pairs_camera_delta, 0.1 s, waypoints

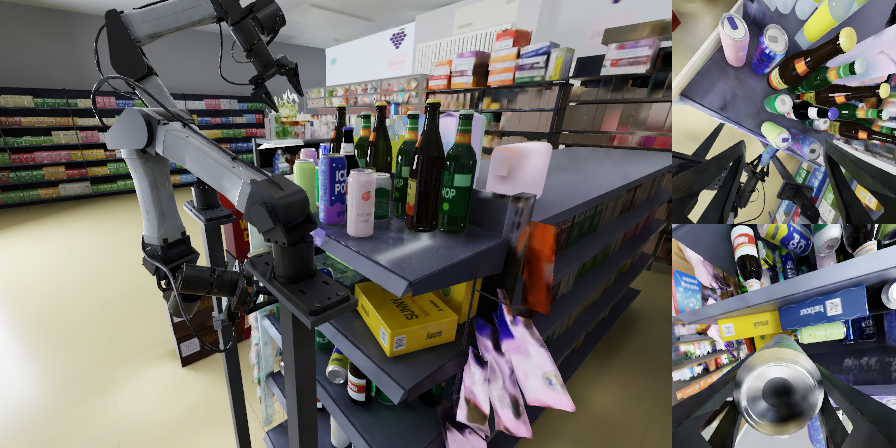R -143 148 686, 84 22 50, -36 -46 81, 65. L -130 -330 801, 50 73 46, 85 -31 -43, 82. Camera 482, 0 -94 -34

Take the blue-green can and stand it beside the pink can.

R: position x=-17 y=-1 z=-21 rotation rx=-0.4 ry=-5.8 rz=-5.0 grip=-41 | L: position x=-12 y=+38 z=-22 rotation rx=-6.0 ry=+0.1 rz=+4.2 grip=-1
